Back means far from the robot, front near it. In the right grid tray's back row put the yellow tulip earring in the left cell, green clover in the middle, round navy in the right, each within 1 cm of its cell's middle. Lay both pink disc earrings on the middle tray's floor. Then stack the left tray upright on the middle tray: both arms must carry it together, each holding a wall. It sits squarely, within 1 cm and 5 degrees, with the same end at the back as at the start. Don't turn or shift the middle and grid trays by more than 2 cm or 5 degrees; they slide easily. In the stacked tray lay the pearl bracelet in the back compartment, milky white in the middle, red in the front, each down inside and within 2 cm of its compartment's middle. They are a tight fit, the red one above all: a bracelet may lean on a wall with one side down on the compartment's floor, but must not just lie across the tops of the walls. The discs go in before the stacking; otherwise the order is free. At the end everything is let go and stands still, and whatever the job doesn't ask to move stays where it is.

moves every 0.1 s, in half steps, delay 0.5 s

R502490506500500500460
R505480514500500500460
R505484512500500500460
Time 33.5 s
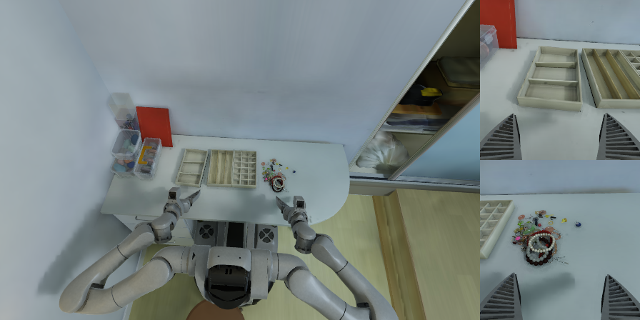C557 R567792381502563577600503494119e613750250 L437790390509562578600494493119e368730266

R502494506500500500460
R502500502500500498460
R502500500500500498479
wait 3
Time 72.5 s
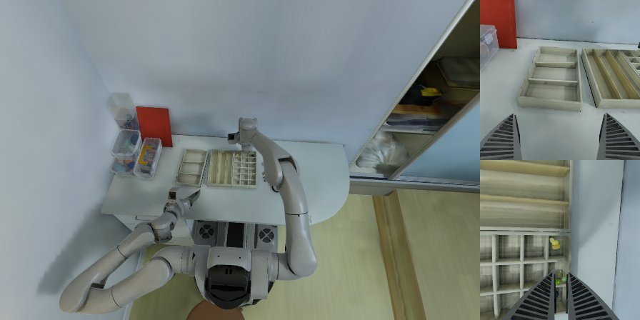C557 R512795455501597526504474597015e548691362 L437790390509562578600494493119e368730266

R498502500500500500506e510508503
R506504500
R504502502
R504500502
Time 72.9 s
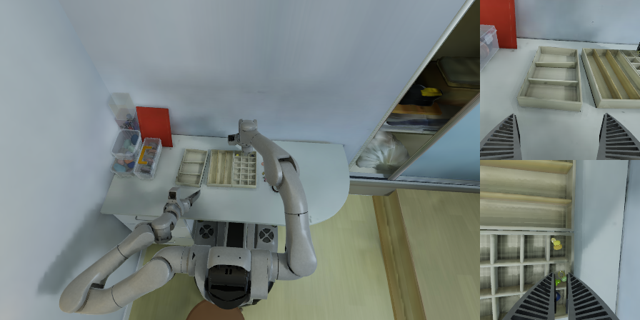C557 R512797455501597526504474597015e549692362 L437790390509562578600494493119e368730266

hold
hold
R502494500
R502488500
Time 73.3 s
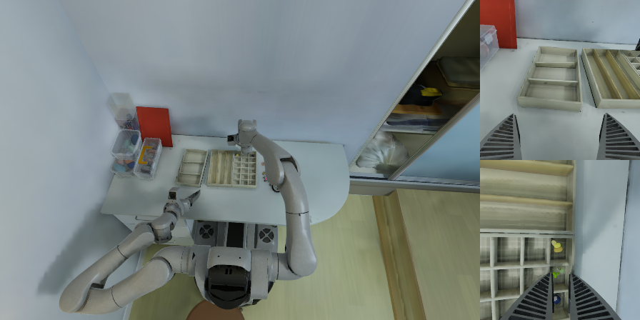C557 R511798455501597526504474597022e549693363 L437790390509562578600494493119e368730266

R500476502502500500510
R500468502502500500510
R498468502500500502506
R498480502
R498490504
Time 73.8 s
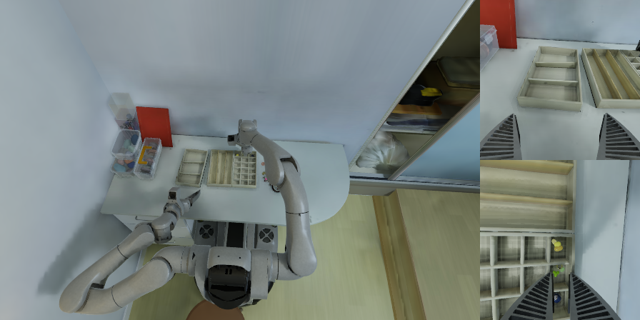C557 R512798454501597525504475597021e549693363 L437790390509562578600494493119e368730266

R496496502
R496496502
R496496502
R496496502
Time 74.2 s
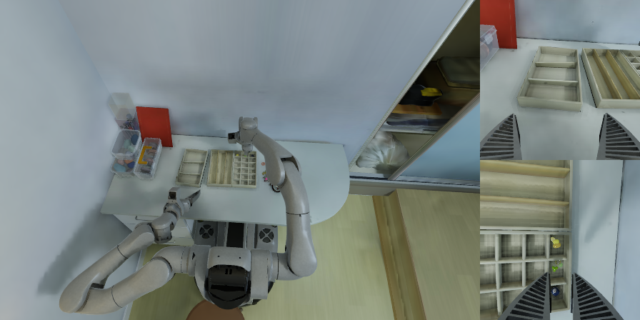C557 R512793454501597525505475597030e550691362 L437790390509562578600494493119e368730266

hold
hold
hold
hold
R516504493496502500500e506498500
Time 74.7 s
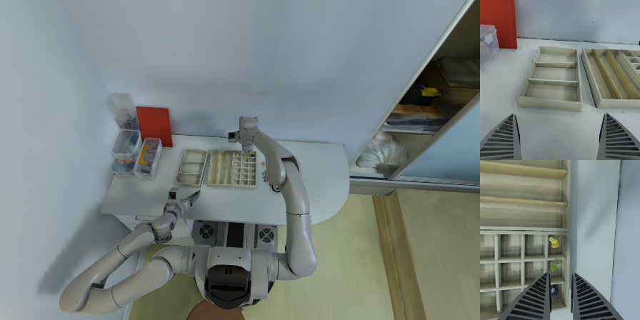C557 R512793455500597525505475597030e550690362 L437790390509562578600494493119e368730266

R553510477486504503500e524498500
R597514456474506506500e548498499
R617510443466508508500e558500498
R608504439468508508500e554502497
R569504456480504505500e540502497
R529504480492502504500e520500499
R510504495
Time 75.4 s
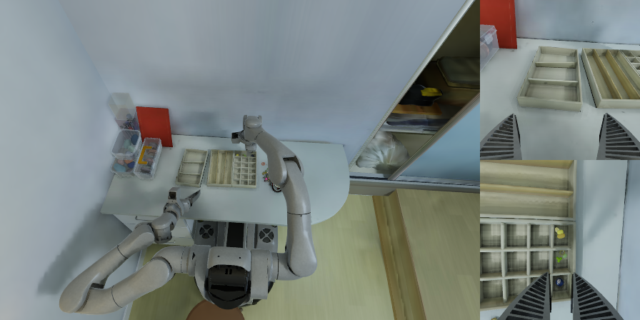C557 R519794451500598519506482598030e553690362 L437790390509562578600494493119e368730266

hold
hold
hold
hold
